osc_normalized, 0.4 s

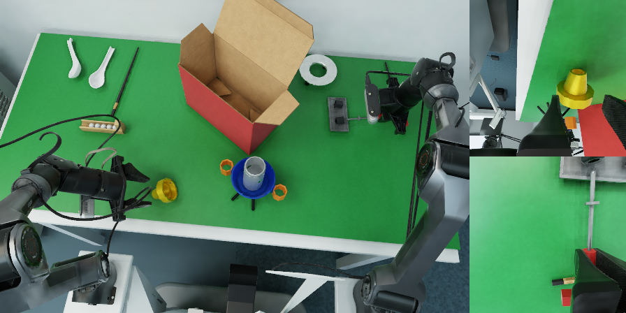R 444 -365 46, 12 4 -99, 99 11 12, 14. L 188 224 70, 13 -60 -79, 98 22 0, 53. Camera -30 1 861, 38 2 -93, 7 -100 0

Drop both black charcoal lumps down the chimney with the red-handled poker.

[-0.001, -0.001, -0.003, 0.000, 0.000, 0.000, 1.00, 0.000, 0.000, 0.000, 0.000, 0.000, 0.000, -0.07]
